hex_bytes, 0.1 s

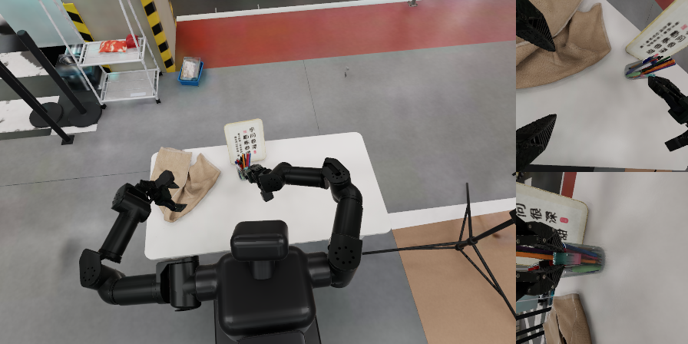R -87 1325 739, -33 74 59, -87 0 -49, 21. L -364 1269 566, 50 82 28, 47 0 -88, 95. Camera 1437, -2 88 48, 100 2 0

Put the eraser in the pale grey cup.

7F58077F1800800800D60800800800800800800000
